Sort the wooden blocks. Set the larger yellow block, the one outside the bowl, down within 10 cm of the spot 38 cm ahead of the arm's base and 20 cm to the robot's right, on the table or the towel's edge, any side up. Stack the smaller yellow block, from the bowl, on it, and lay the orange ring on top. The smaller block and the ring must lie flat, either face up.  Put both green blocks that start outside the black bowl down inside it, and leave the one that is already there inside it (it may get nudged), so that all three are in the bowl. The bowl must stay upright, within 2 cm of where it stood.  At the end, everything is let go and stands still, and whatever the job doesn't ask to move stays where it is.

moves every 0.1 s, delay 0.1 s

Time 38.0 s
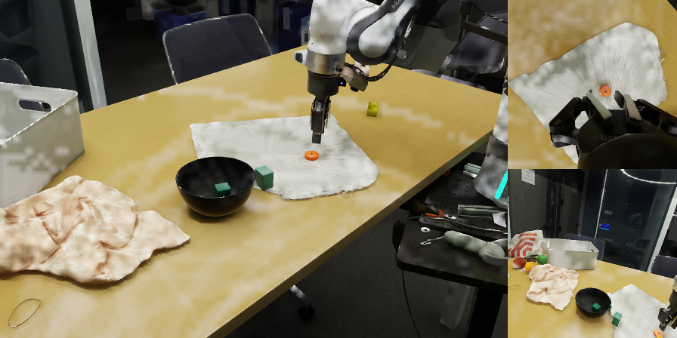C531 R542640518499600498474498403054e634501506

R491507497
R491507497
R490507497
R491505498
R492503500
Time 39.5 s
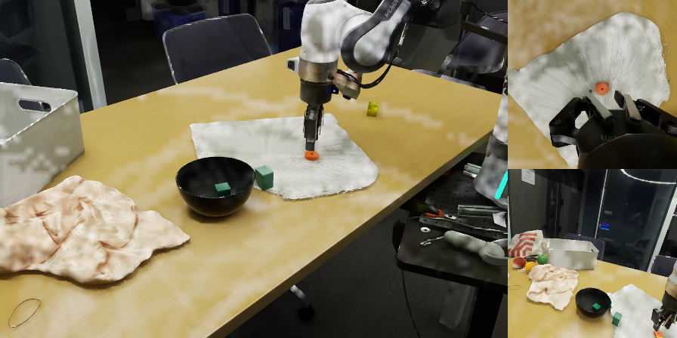C531 R538643517500600500475500403054e629503508

R502499500
hold
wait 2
R500505500
R500509500
R499513499
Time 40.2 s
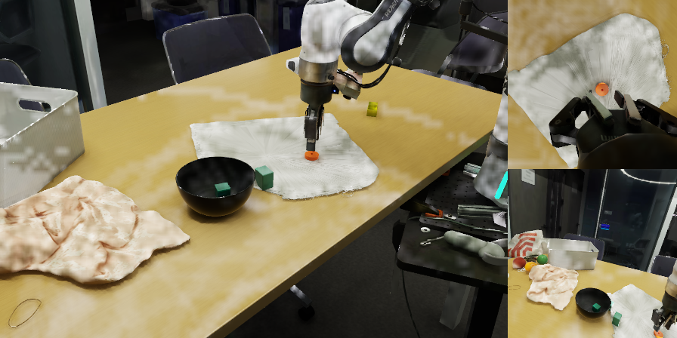C531 R538643517501600500475500403054e629503508

R498515499
R497513500
R496512500
R495512500
R495512500
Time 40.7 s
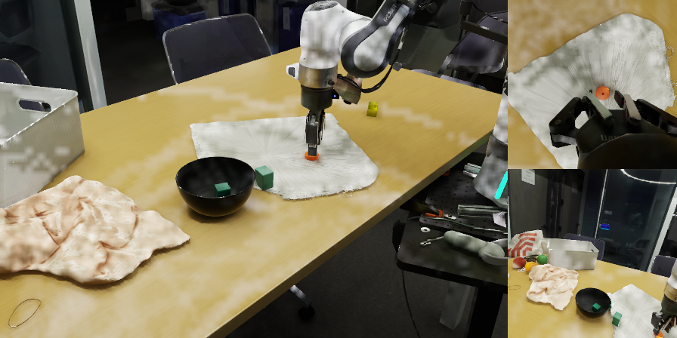C531 R540647516503600500475500403054e627504509

R495513500
R496511501
R496508501
R496506501
R495504501
